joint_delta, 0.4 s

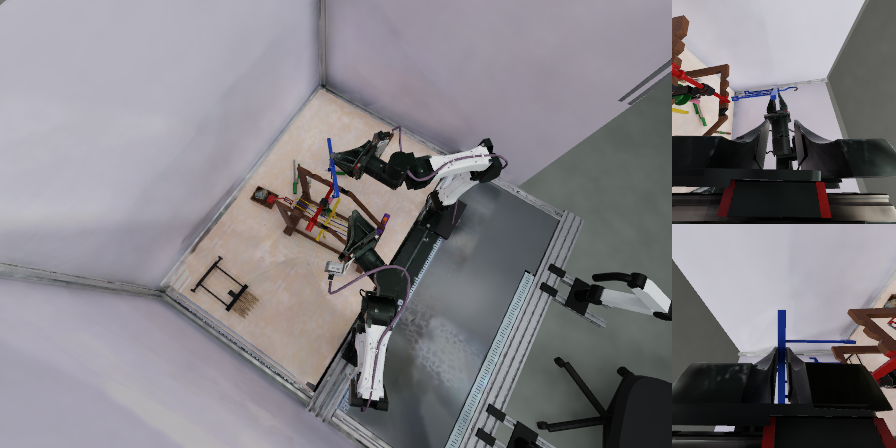R joints 47 77 80 -1 47 90, 365 -76 468, 100 -1 1, 1 7 -100, 12. L joints -65 56 72 -8 -45 -76, 223 63 488, 94 -33 8, -13 -12 98, 38. Camera 128 300 1298, 15 -24 -96, -84 -54 1

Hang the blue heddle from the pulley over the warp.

R508530500626509450488 L500500500500500500501
